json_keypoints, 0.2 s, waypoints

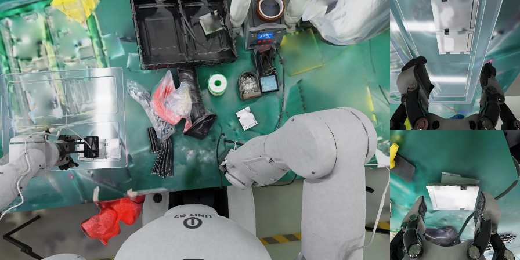R 201 -132 23, 0 0 -100, -83 56 0, 81. L 240 422 91, 0 0 -100, -100 -5 0, 78. Camera 287 -13 977, 3 2 -100, -1 -100 -2
{"right": {"points": [201.4, -132.5, 142.6, 243.1, -160.8, 22.5, 159.5, -104.0, 22.6]}, "left": {"points": [239.6, 422.0, 210.8, 190.6, 419.5, 90.8, 288.5, 424.5, 90.8]}}

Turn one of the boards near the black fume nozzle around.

{"right": {"points": [199.9, -131.7, 139.8, 239.8, -158.6, 19.7, 159.4, -104.1, 20.0]}, "left": {"points": [239.7, 421.8, 210.8, 191.1, 419.4, 90.8, 288.4, 424.4, 90.8]}}
